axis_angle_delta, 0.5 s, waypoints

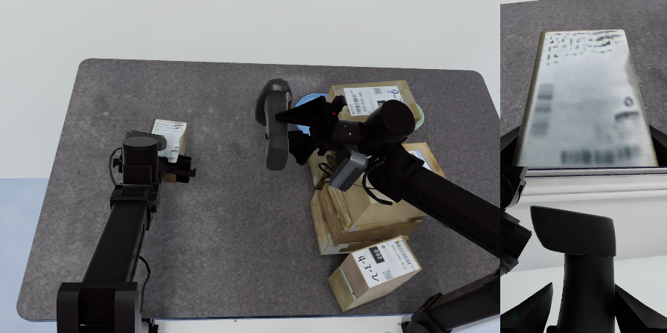R 278 55 411, 1 99 17, 4 -17 99, 47. L 393 263 157, 80 -16 -59, -19 -98 0, 73. Camera -116 189 911, 53 -14 -84, -8 -99 11

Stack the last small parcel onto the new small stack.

right rotation: -0.03 -0.71 0.71 0.1; gripper: 0.2
left position: -7.9 -18.1 5.2; rotation: -0.02 -0.01 -1.00 27.7; gripper: 3.2
